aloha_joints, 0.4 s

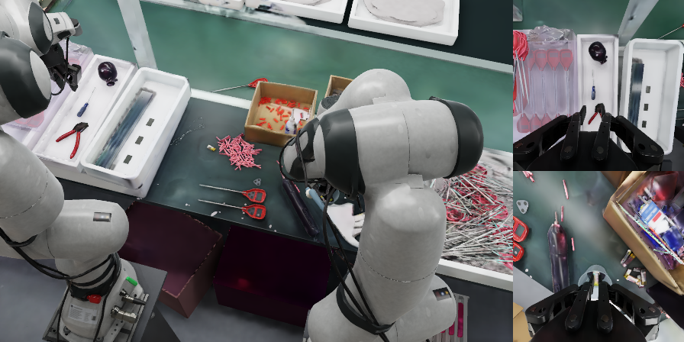R joints 30 15 -11 -146 -1 153 -26, 402 -183 36, -9 -9 -99, 71 -71 0, 13. L joints 17 -4 15 -135 -3 136 35, 438 574 229, 10 1 -100, -2 -100 -1, 37. Camera -240 -148 1151, 51 14 -85, 26 -96 0
[0.300, -0.068, 0.265, -2.361, -0.044, 2.378, 0.603, 0.41, 0.526, 0.266, -0.200, -2.541, -0.019, 2.674, -0.447, 0.15]

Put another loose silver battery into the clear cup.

[0.300, -0.068, 0.265, -2.361, -0.044, 2.378, 0.603, 0.41, 0.527, 0.257, -0.199, -2.548, -0.021, 2.673, -0.444, 0.00]
